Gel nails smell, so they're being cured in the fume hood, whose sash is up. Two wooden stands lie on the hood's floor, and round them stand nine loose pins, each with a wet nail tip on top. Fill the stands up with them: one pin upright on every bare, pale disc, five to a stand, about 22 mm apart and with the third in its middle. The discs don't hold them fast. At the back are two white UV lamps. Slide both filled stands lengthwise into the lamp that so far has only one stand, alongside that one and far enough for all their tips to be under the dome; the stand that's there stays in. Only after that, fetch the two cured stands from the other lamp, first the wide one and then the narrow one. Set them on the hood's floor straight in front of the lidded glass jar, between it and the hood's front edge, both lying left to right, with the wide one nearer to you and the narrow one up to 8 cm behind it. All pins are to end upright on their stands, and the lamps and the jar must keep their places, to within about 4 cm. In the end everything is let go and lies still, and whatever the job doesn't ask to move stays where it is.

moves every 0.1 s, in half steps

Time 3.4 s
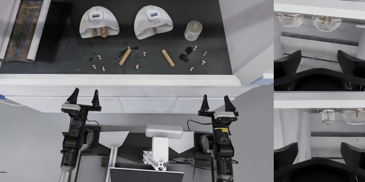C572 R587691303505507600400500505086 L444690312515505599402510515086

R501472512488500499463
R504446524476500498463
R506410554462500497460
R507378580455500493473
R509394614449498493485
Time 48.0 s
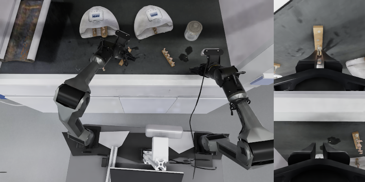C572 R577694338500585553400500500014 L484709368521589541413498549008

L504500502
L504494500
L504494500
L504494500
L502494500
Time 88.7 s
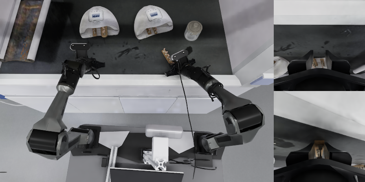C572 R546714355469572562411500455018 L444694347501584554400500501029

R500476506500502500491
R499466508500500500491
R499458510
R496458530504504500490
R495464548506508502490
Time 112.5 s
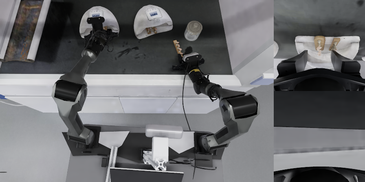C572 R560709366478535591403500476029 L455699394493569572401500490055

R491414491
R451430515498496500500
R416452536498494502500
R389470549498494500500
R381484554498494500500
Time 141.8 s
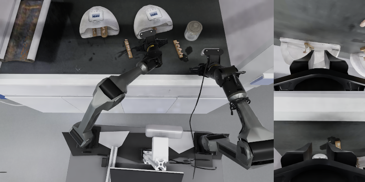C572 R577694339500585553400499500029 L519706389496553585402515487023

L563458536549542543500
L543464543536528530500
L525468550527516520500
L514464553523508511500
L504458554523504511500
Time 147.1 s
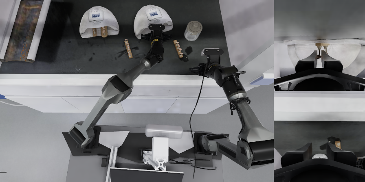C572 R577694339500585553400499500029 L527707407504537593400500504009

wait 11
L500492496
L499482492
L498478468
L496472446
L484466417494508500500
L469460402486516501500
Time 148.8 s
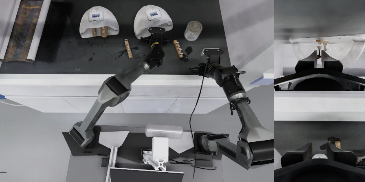C572 R577694339500585553400499500029 L526704397507540591400499508009

L429458398476518502500
L393460401470514502500
L360474417466508504500
L337488437464502506500
L332502449464496506500
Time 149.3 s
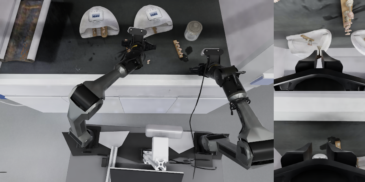C572 R577694339500585553400499500029 L501692380512556582401500514009

L337512453464494506500
L345520458466494504500
L353526462468492502500
L390530471474494500500
L425532481478496499500
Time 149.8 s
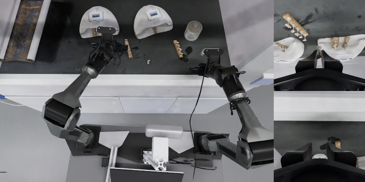C572 R577694339500585553400499500029 L469689372504570571400498508009

L469530492486500497500
L494532498492502495500
L508532503493500492500
L512530505495500492500
L514528507495500492500
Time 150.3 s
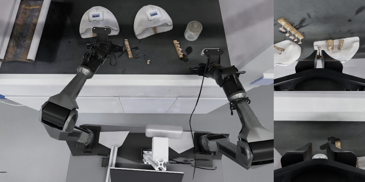C572 R577694339500585553400499500029 L465689370503573568400497508009

L513528507496500494500
L513526507498500494500
L509522507
L506514506
L502506504
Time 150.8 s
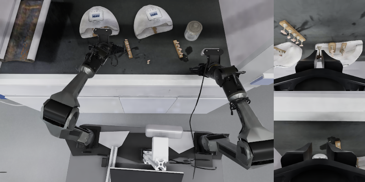C572 R577694339500585553400499500029 L467693371505574567400500508009

hold
hold
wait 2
R486496529508496499500
R472490556514492501500
R447484602528486504492
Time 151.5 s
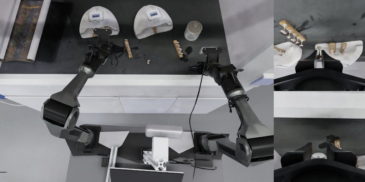C572 R575695344498583556400499498027 L467693371505574567400500508009

R429478633538480505492
R412474650547476507495
R404472653551476507500
R393466647555476508500
R385460642559476510500
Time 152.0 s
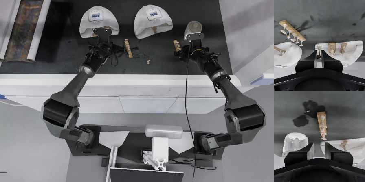C572 R561697369487568572401497485021 L467693371505574567400500508009

R384458628561476510500
R384456618561478512500
R396458599559480512500
R405458586557484512500
R431458571545490513500
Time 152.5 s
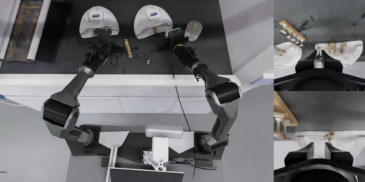C572 R539705393472544586405500469021 L467693371505574567400500508009

R448456562537494512500
R464454557531496512500
R471454554529498510500
R473446550527500510500
R475438548527500510500
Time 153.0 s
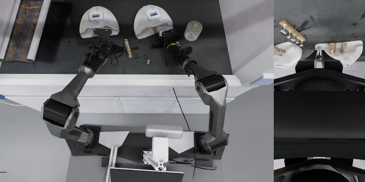C572 R533713404470536588405501468021 L467693371505574567400500508009

R477434542523500509500
R478438538519498509500
R483438523516498507500
R485438511514498505500
R488440503512498505500
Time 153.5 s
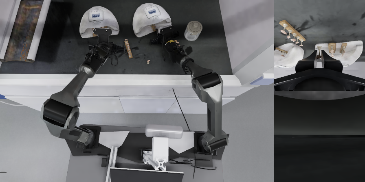C572 R532713409470532590405500468021 L467693371505574567400500508009

R488438503512498505500
R490438501512498505500
R490440501512498505500
R490442501510498503500
R492446503510500503500
R496452502510500503500
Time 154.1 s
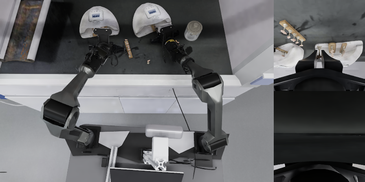C572 R531710409469530590405500467021 L467693371505574567400500508009

R496462502508500503500
R500478502
R500490502
R500496502
hold
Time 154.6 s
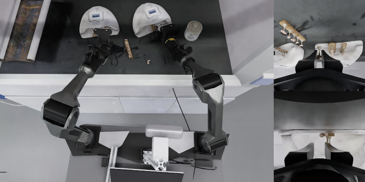C572 R530707410469528591406500467021 L467693371505574567400500508009

hold
hold
hold
hold
R505506510498502498490
R509510517496502498490
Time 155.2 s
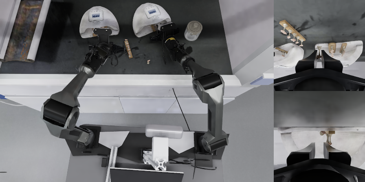C572 R530705410469526591405500468015 L467693371505574567400500508009

R512520523494502498491
R513536521490504497495
R515544517490504497500
R515544511492502497500
R511542507494502496500
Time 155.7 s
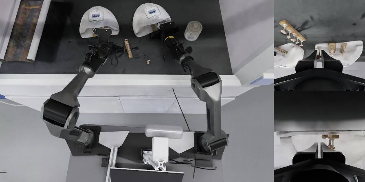C572 R530708414470527591405500468004 L467693371505574567400500508009

R511538507494502498500
R508528505
R508518503
R512512497
R513512491
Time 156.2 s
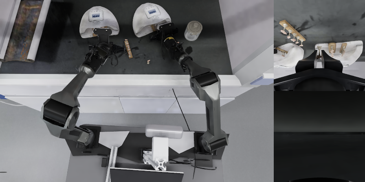C572 R530711414470529591405500468004 L467693371505574567400500508009

R515512485
R517512481
R515512487
R514512493
R512512495
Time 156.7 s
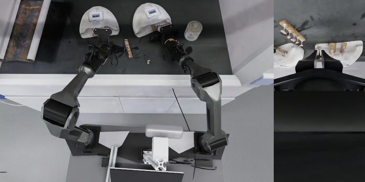C572 R531711412470528591405500468004 L467693371505574567400500508009

R512512497
R512512497
R512512497
R510512497
R508512497
R506510500
R504510500
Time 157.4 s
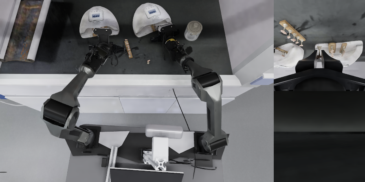C572 R532711412470528591405500469004 L467693371505574567400500508009

R504510500
R502510498
R502508498
R502508498
R502508500
R502508500
R500508500
R500506500
R502506500
R500506500
R500506500
R500506500
R500506500
R500506500
R500504500
R500504500
R500504500
R500504500
R500504500
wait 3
R500494500496500498500
R500484500494500496500
R499484508494500496500
R495484516
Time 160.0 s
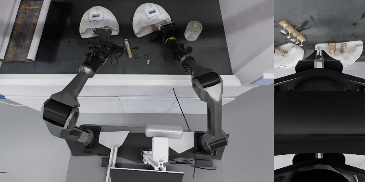C572 R532711412471532590405500469004 L467693371505574567400500508009

R493486522
R492492525
R491502517
R491512509
R492520503
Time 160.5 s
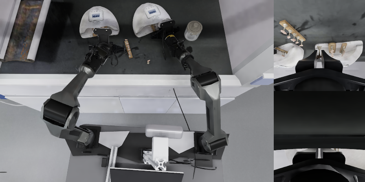C572 R532711416471533590405500470004 L467693371505574567400500508009

R492528501
R492528501
R492526499
R495526490
R497528482
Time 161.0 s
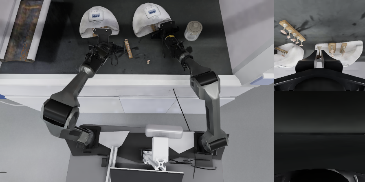C572 R532711416471530591405500470004 L467693371505574567400500508009

R498528476
R500530472494498498500
R500530476492498499500
R497530482492498499500
R497528486494498496500
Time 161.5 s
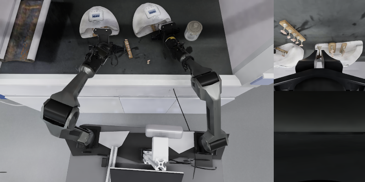C572 R533711414471529591405500469004 L467693371505574567400500508009

R495528486494500496500
R495528486492500497500
R495530488492498499500
R495528488494498498500
R495526490494498498500
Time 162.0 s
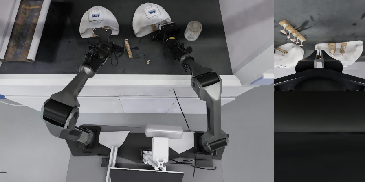C572 R533711414471528591405500470004 L467693371505574567400500508009

R495526492494500498500
R495524492494500498500
R495524492494500498500
R496524494494500498500
R498522494494500498500
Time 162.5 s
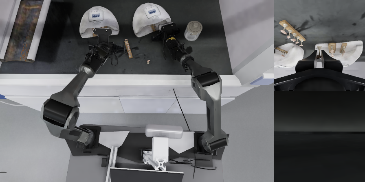C572 R533711414471528591405500470004 L467693371505574567400500508009

R498522494494500498500
R498522496494500498500
R498524496494500498500
R498524494494500498500
R498522494494500498500
R498522496494500498500
R498522496494500498500
R498510494494500498500
R498496494494500498500
R498484496494500498500
R498472496494498498500
R496466498496500500500
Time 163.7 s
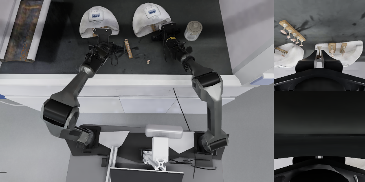C572 R533711413471533590405500470004 L467693371505574567400500508009

R494460500500500504500
R490460505503500510500
R490460507505502514500
R488460507505502516505
R486462507505502516505
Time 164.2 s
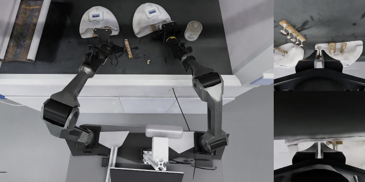C572 R533711412471535589404495471006 L467693371505574567400500508009

R484462505505502518505
R482462507505502518500
R482464507505502518500
R480464505507502518500
R478464505507502518505
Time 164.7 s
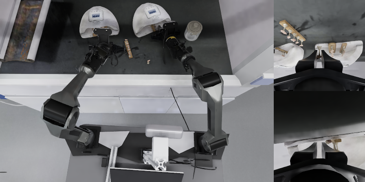C572 R533711412471535589404486474010 L467693371505574567400500508009

R476464506507502520505
R474466508507500520500
R475468510507500518500
R471470514509498513500
R469472518511498507500
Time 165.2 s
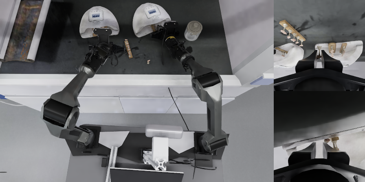C572 R532711413471534589405478477014 L467693371505574567400500508009

R473472516510496505500
R477472512510498505500
R483474509508498505500
R482474507508498503500
R482472507508498503500
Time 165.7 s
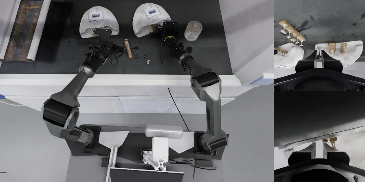C572 R530711414470533590405477477014 L467693371505574567400500508009

R484472507508498503500
R486476505508498503500
R490476505506498504500
R492476505506498502500
R494478502506500502500
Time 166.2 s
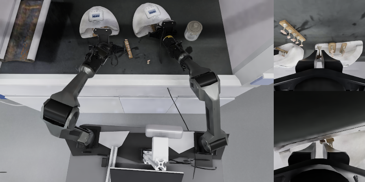C572 R529711414469532590406477476014 L467693371505574567400500508009

R498480502506500502500
R500480502
R502480504
R502482504
R502482504
R502484502
R502484502
R502486502
R502486502
R502486502
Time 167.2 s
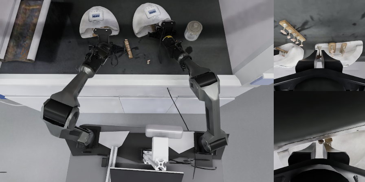C572 R528710414469531590406476476014 L467693371505574567400500508009

R502488502
R502490502
R502492502
R500492500
R498492500
R500494500
R500494500
R500496500
hold
